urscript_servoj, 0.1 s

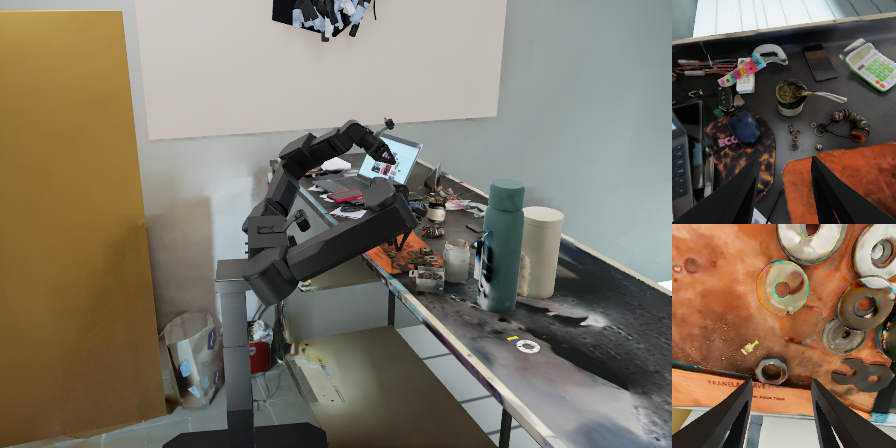R joints -121 13 94 -101 -127 -68 82, 489 -3 43, 2 1 -100, 31 -95 0, 46. L joints 137 -59 -95 108 93 48 -81, 544 318 224, 77 0 -64, 0 -100 0, 40. Torso joints 120. Base. Camera 77 -1732 756, 13 93 -34, 99 -13 0
servoj([-2.1173, 0.2268, 1.6451, -1.7593, -2.2152, -1.1846, 1.4331]) # right
rq_move(138) # right
servoj([2.3907, -1.0357, -1.6497, 1.8790, 1.6237, 0.8392, -1.4082]) # left
rq_move(153) # left
set_torso([0.120])
set_base([0.000, 0.000, 0.0000])

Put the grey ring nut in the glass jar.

servoj([-2.0992, 0.2197, 1.6317, -1.7678, -2.1903, -1.2133, 1.4476]) # right
rq_move(140) # right
rq_move(154) # left
set_base([0.000, 0.000, 0.0001])
